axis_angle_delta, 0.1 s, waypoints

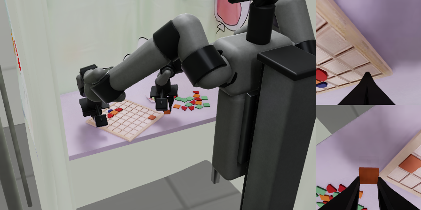R 423 13 47, 4 -18 -98, 57 81 -13, 24. L 539 274 18, 36 -3 -93, 9 100 0, 0. Camera -724 656 867, 76 -40 -52, -46 -89 0

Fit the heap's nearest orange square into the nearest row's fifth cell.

right position: 0.4 1.5 0.5; rotation: -0.07 -0.26 -0.96 4.9; gripper: 1.9
